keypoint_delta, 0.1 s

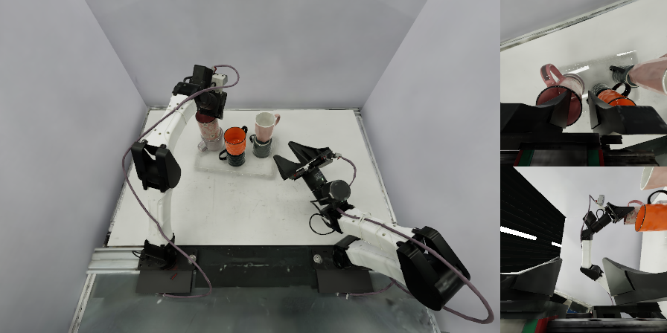R 107 545 377, -52 -32 79, -34 93 15, 84. L -138 656 642, 23 77 60, 94 -2 -33, 35. Camera 858, 0 86 51, 100 0 0

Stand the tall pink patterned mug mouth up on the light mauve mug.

R500500500500500500500500499 L500503499502504495493504498
